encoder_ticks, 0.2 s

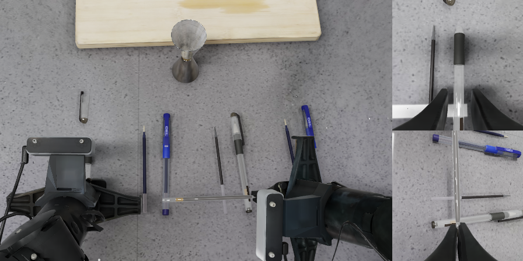R joints 16 77 -49 35 44 -100, 272 -120 65, 29 49 -82, 94 1 34, 1. L joints -43 89 -52 27 39 -59, 296 115 17, 46 -2 -89, -3 -100 0, 19. Camera 154 5 718, 30 -6 -95, -2 -100 6
2228,2919,1487,2442,2551,910,1,1563,3061,1453,2352,2496,1374,19

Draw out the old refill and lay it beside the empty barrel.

2290,2916,1491,2398,2498,1073,0,1562,3058,1444,2349,2511,1377,25
